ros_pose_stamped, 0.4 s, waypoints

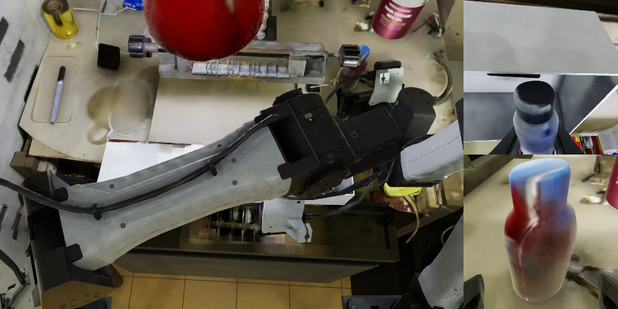R 459 -279 40, 93 19 -32, 19 -98 -2, 82. L 228 -65 182, 46 9 -88, -9 99 5, 23. Camera 3 1 705, 40 -1 -91, -1 -100 1
right_pose: {position: {x: 0.4587, y: -0.2786, z: 0.0397}, orientation: {x: -0.808, y: -0.072, z: -0.581, w: 0.066}}
right_gripper: {position: 0.0823}
left_pose: {position: {x: 0.2278, y: -0.0649, z: 0.1817}, orientation: {x: -0.038, y: 0.970, z: 0.035, w: 0.238}}
left_gripper: {position: 0.0231}

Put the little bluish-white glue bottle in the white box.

right_pose: {position: {x: 0.4913, y: -0.2720, z: 0.0331}, orientation: {x: -0.798, y: -0.068, z: -0.595, w: 0.066}}
right_gripper: {position: 0.0835}
left_pose: {position: {x: 0.2255, y: -0.0586, z: 0.1630}, orientation: {x: -0.033, y: 0.976, z: 0.074, w: 0.202}}
left_gripper: {position: 0.0127}
